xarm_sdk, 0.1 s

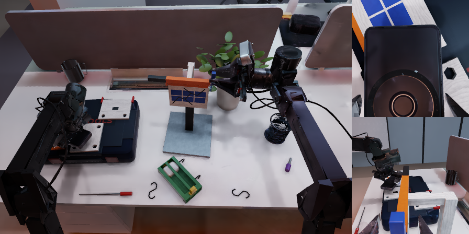R 491 -73 374, 8 100 -1, 100 -8 -2, 33. L 433 417 148, 14 45 -88, 94 -34 -2, 70. Camera 4 -4 815, 61 6 -79, 5 -100 -3
right.set_servo_cartesian([491.3, -73.1, 374.4, -117.5, -88.8, 22.8])
right.set_gripper_position(315)
left.set_servo_cartesian([433.1, 417.4, 147.7, -178.5, -28.3, 69.1])
left.set_gripper_position(681)

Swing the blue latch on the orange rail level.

right.set_servo_cartesian([484.5, -69.6, 381.1, -120.4, -89.5, 25.5])
right.set_gripper_position(310)
left.set_servo_cartesian([434.1, 396.3, 151.5, -179.5, -28.9, 65.5])
left.set_gripper_position(283)
